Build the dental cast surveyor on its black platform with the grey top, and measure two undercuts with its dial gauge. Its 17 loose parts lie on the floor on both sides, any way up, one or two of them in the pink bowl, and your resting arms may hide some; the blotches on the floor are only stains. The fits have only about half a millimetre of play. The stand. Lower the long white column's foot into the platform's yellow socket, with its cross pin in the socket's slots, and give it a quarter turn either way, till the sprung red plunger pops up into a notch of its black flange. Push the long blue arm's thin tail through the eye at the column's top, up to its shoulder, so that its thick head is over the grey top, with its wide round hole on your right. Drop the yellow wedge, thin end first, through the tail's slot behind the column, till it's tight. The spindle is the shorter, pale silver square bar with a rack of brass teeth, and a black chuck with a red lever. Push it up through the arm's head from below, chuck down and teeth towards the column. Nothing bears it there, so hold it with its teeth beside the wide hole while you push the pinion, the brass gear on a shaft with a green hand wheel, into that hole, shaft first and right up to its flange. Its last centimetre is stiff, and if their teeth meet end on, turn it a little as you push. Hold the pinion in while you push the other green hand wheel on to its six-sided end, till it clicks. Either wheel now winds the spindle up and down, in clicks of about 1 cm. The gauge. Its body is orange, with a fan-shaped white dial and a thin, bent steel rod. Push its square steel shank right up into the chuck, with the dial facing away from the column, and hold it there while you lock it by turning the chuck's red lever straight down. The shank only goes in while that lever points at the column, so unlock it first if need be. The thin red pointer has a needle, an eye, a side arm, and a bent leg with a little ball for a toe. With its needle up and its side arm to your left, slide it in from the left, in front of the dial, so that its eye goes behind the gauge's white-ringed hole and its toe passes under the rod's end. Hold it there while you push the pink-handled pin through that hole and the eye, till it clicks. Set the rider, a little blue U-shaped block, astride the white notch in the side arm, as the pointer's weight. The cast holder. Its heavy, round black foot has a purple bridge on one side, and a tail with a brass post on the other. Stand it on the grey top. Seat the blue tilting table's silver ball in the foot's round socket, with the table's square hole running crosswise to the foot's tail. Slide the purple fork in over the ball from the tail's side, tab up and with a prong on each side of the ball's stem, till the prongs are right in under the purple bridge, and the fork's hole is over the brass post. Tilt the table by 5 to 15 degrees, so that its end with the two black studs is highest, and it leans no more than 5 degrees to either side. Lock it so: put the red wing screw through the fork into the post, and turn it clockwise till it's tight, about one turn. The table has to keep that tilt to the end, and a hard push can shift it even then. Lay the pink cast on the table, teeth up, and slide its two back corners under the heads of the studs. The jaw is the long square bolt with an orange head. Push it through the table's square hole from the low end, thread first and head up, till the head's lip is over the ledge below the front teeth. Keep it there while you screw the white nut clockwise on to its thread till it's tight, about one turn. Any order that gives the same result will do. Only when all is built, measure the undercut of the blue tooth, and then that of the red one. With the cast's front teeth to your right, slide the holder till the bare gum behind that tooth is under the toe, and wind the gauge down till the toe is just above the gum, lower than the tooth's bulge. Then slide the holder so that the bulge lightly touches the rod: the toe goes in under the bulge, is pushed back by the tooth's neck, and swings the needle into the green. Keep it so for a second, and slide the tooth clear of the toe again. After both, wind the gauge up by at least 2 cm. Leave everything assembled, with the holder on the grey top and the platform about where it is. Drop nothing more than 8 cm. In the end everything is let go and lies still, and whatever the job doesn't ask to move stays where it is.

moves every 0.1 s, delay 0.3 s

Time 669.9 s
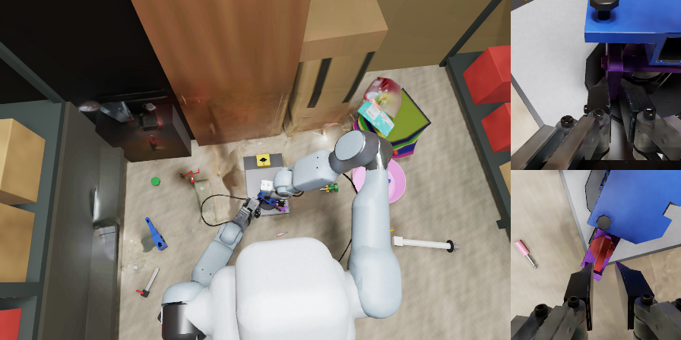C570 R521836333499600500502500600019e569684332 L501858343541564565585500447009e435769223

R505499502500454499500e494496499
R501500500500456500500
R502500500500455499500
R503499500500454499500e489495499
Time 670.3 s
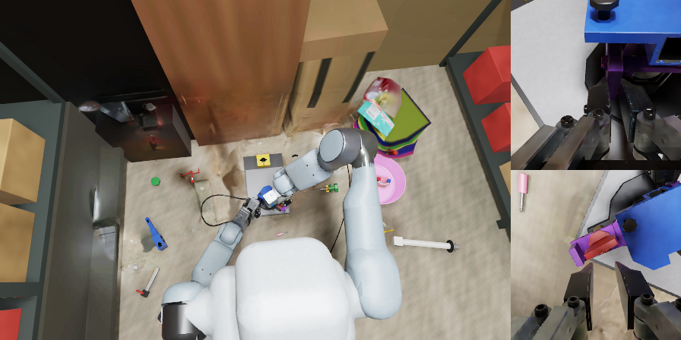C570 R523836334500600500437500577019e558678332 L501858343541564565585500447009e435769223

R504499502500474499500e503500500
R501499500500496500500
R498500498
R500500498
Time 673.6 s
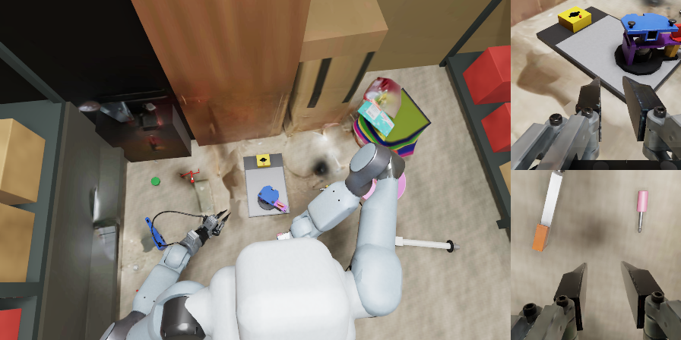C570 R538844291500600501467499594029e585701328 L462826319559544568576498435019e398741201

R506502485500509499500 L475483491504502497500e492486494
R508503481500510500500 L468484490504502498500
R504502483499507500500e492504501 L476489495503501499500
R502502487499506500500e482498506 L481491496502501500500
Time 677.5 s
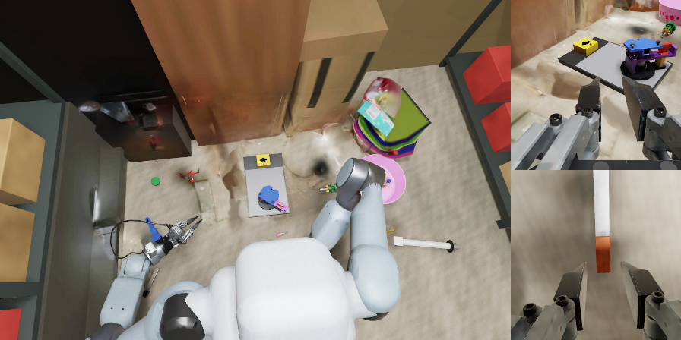C570 R543861274500600499500501600029e578718325 L438811310568531567570500429019e393730195

R498508500
R498508500
R498506499e505507496
R499504499e506506496
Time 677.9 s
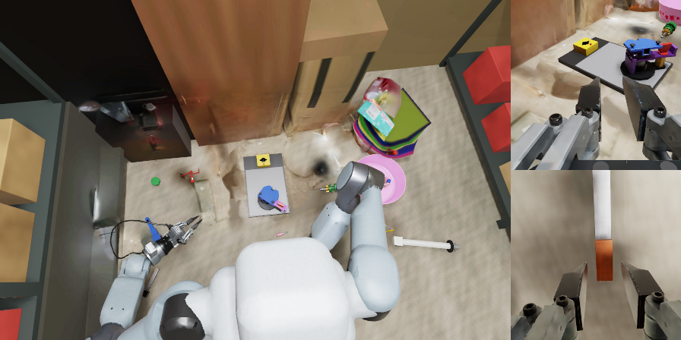C570 R544865274500600499500501600029e578722323 L438811310568531567570500429019e393730195

R500504499
R500504500
R500503500
hold
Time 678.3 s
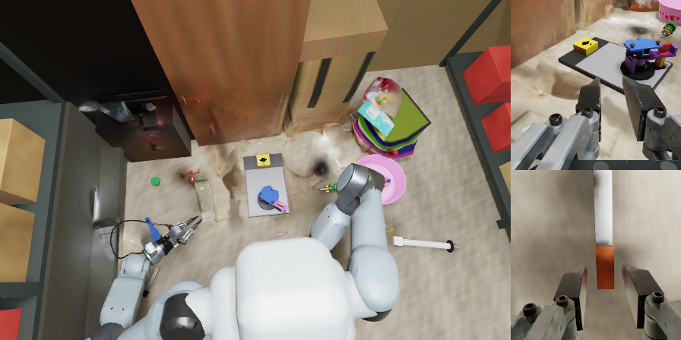C570 R543867274500600499500501600029e579723322 L438811310568531567570500429019e393730195

hold
hold
hold
hold
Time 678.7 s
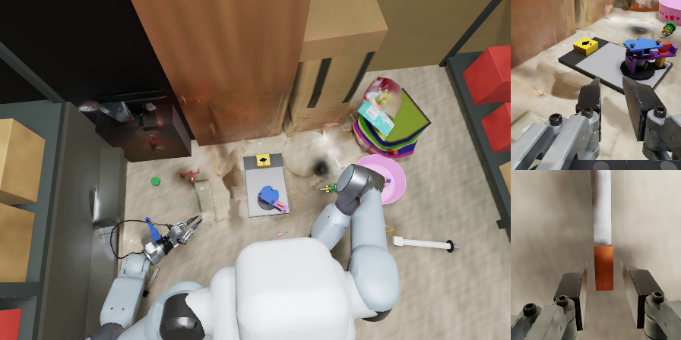C570 R543868274500600499500501600029e579724322 L438811310568531567570500429019e393730195

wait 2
R500500500500501500471
R500500500500501500471
R500500500500500500481
R500500500501500500488
R500500500501500500488
R500500499500500500488
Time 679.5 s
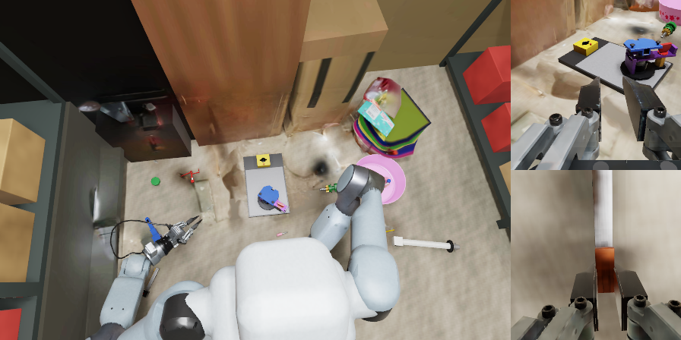C570 R543868273500600499501501600013e579724322 L438811310568531567570500429019e393730195

hold
hold
hold
hold
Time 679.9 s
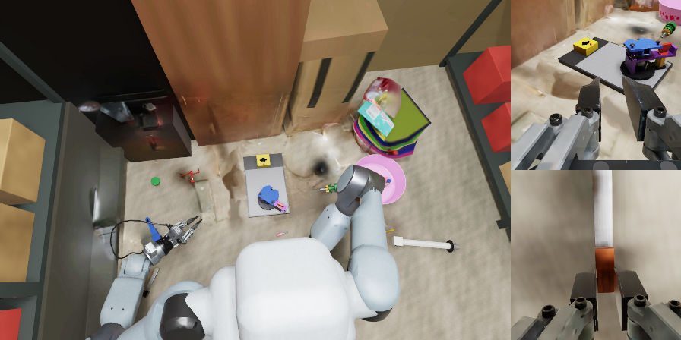C570 R543868273500600500501500600013e579724322 L438811310568531567570500429019e393730196

R500488500 L513504506502502498540
R500475500 L527507512504505496540
R500477501 L525507511503504497540
R500476508500499500490 L521506511502504498540e516525509
R502470515500498500490 L524507512503505497540e520529511
R503471517 L522506514503503496527
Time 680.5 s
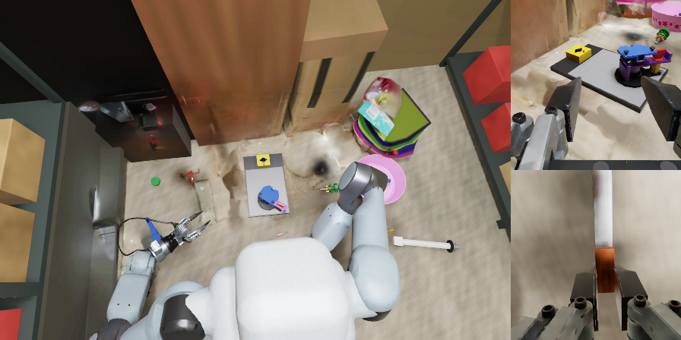C570 R543863273500600499501501600013e581720323 L444813312571527565567500426055e396736198

R506481522500497501490 L520507512502503497511
R508488530500495501490e494467511 L523508511502504497500
R509491540501495500490e492465510 L526507512503505497500
R508491541501494500490 L515505507502503498500e517517509
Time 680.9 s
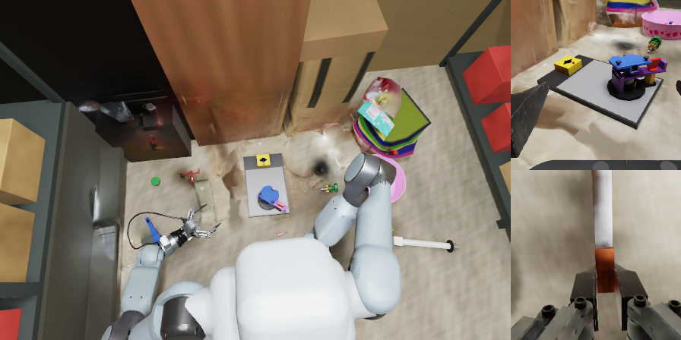C570 R543853278499600498499502600013e583710327 L453815317576521562563501422100e402745202

R509492541501495501490 L504502503e513510500
R509492541501495501490 L497501502
R510492541501496500490 L498501500
R509492541501496500490 L500502499
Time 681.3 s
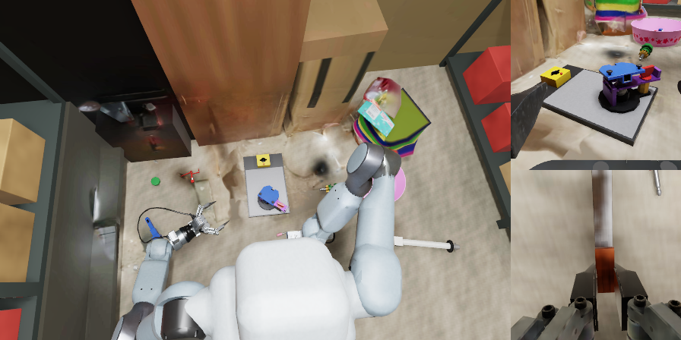C570 R546849291497600497491503600013e582698330 L461817320579517558559501419100e407752207

R509492540502495501490 L500502499
R508492541502495501490 Le509505497
R508492540501495500490 Le511506496
R507492542501494500490e505486499
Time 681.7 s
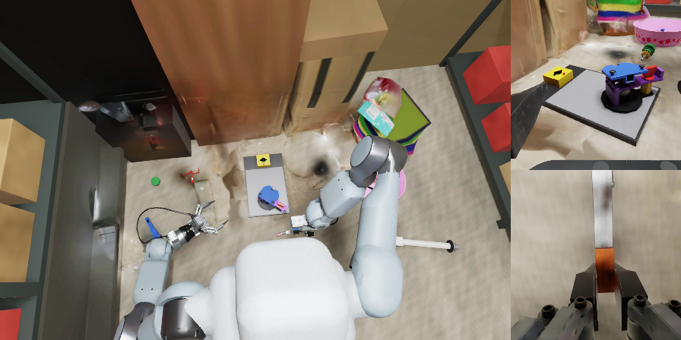C570 R549846305496600496484503599013e582689331 L460817320579517559560501420100e409753207

R506493542501494501490e506489498
R505494542501495501490
R505493542501494501490 L500501498
R505494542501493501490 L500501499e508504497
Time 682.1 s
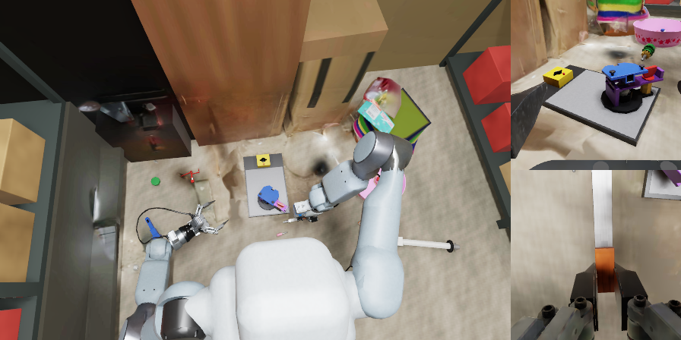C570 R551843319495600495475503597013e582682331 L460817321579516559560501420100e411754206

R504495542501493501490 Le509505497
R504495542501493501490e502500500
R503495542501493501490e503503499
R500496542501493502490
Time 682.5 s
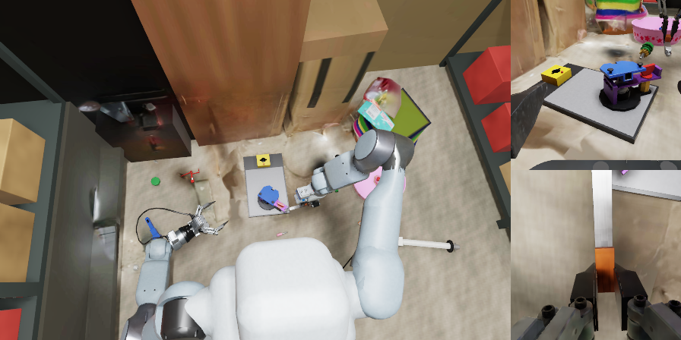C570 R552841334493600494466503594013e581679331 L461818320579517558559501419100e412755206

R499498541500493502490
R496500541500491501490 Le507503498
R493502541501489502490 Le508504498
R491503539501489502490e495521501
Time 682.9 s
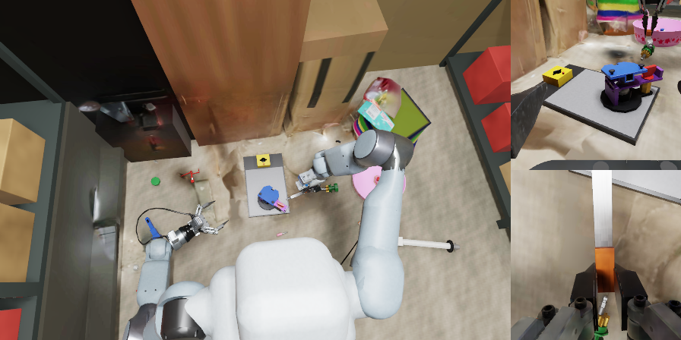C570 R553839349492599492456503590013e581681331 L460817320579517559559501420100e413756206

R489507537500489502490e494528500
R482510536500488504490
R485509530501489503490
R481513522501489502490
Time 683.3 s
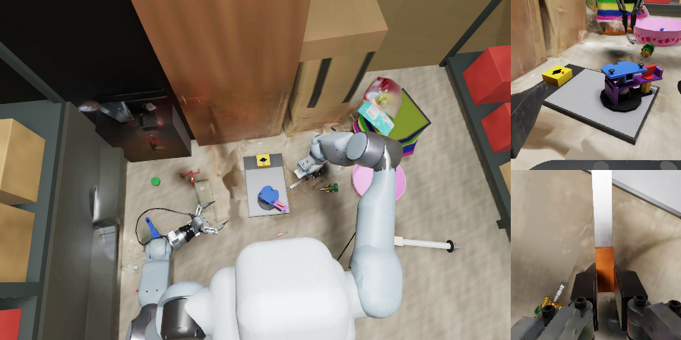C570 R551840364491599490442503581013e577687332 L460818320579517559559501420100e415756205

R478516517500488502490 Le508504498
R476516513499489502490e485537494 Le509504498
R483513510500492502490e492531493
R483510507501495503490
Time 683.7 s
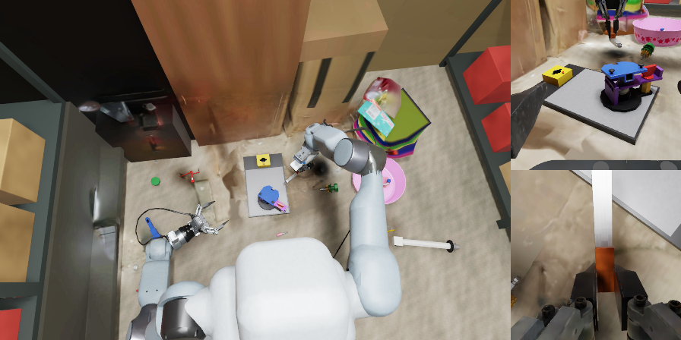C570 R544845373488598487429501570013e571699331 L460818320579517558559501419100e415757205

R485509503500495501490
R487507502500496501490
R490506503500497501490e497516495
R493505503500497501490e499515495 Le507503499
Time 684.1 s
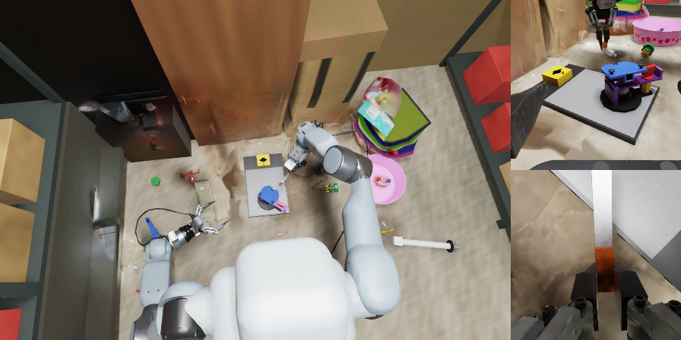C570 R537850376488598485421500561013e565711329 L460818320579517559559501420100e417758205

R489504502500498502490 Le508504499
R492504502
R491504502500497501490
R494503502
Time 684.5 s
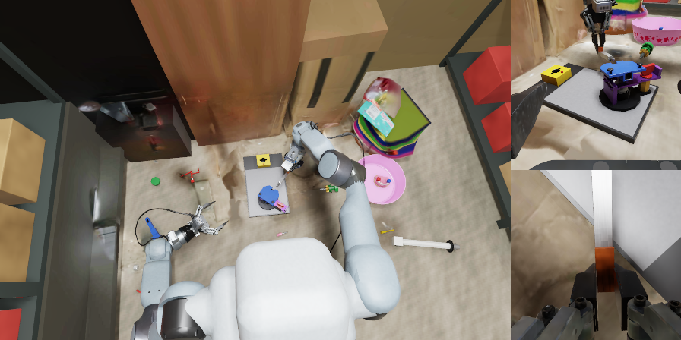C570 R534852377488598483418500557013e563717327 L460818320579517558559501419100e418758205

R497502502e501505498
R498500501e504501500
R496500500
hold
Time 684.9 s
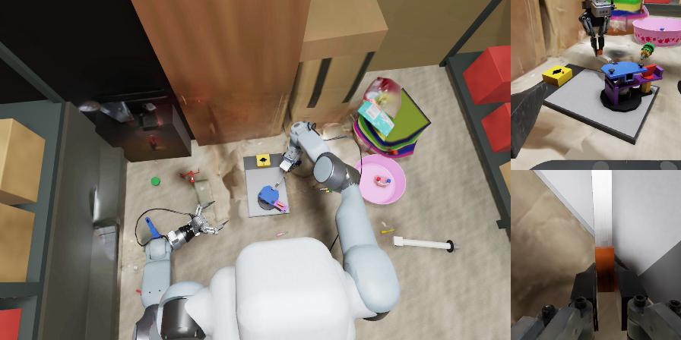C570 R532854377488598483416499554013e560721325 L460818320579517559559501420100e419759205

hold
hold
hold
R499498498503500498490
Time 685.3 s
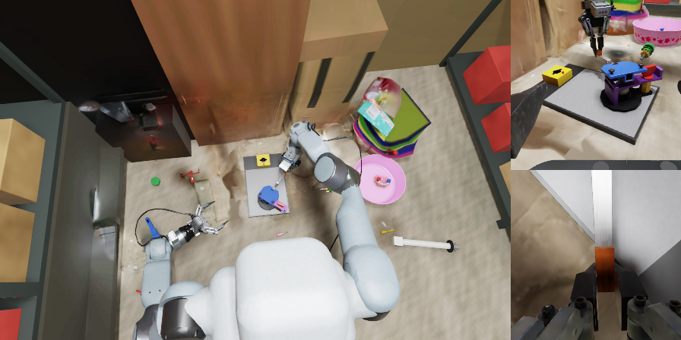C570 R531854377487598483416499554013e561721325 L460818320579517559559501420100e419759205

R498497495505501495490
R495495490502499497490
R493497489
R498499494e509500500
R499498496e510501499
R494498494
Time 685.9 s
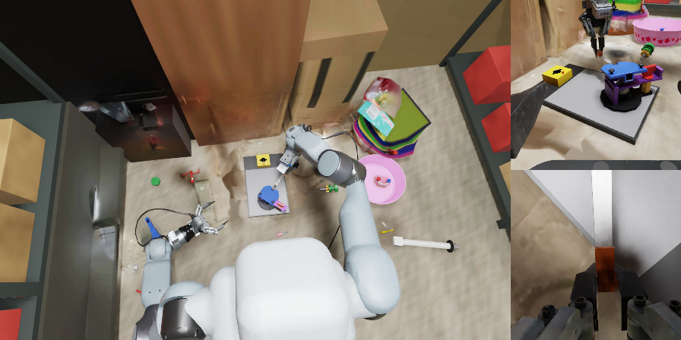C570 R530853375491599487416500555013e563715328 L460818320579517559559501420100e419759205

R493499493
R496498497
R498499499
hold
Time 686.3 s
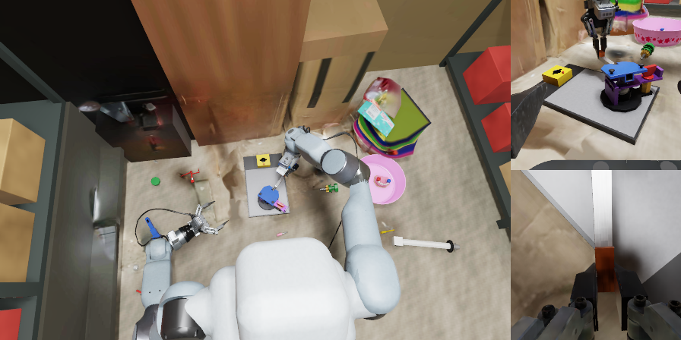C570 R530853373492599487416500555013e566714328 L460818320579517559559501420100e419759205

hold
hold
hold
hold
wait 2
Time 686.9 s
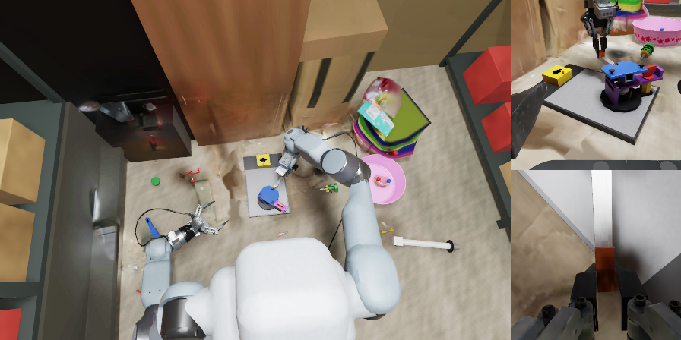C570 R529853373492599487416500554013e566713328 L460818320579517559559501420100e419759205

R499500497500501499490
R498501495
R497500494
R497500494
R496500495e506503499
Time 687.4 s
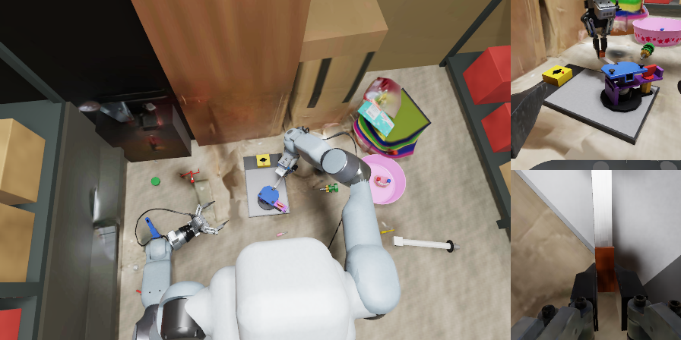C570 R529853372492599487416500555013e566713328 L460818320579517559559501420100e419759205

R497500495e507504498
R496500493
R496500493
R497500496
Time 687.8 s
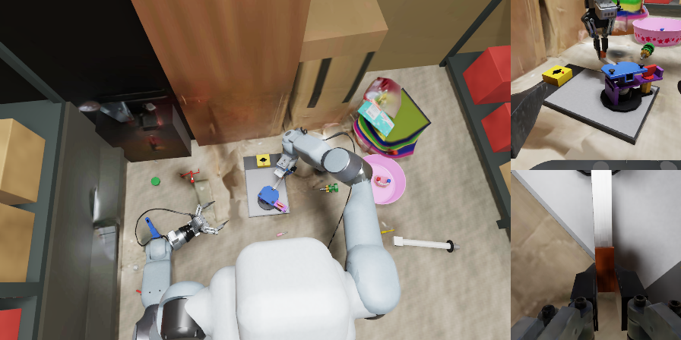C570 R527852370493599487416501555013e567713328 L460818320579517559559501420100e419759205

R498500497
hold
hold
hold
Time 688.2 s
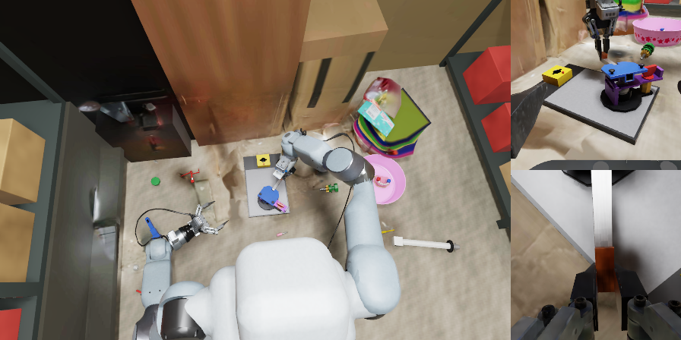C570 R526852368492599487417501555013e568712328 L460818320579517559559501420100e419759205

hold
R498500497
R496499494
R495499492
R496499494
R497499495
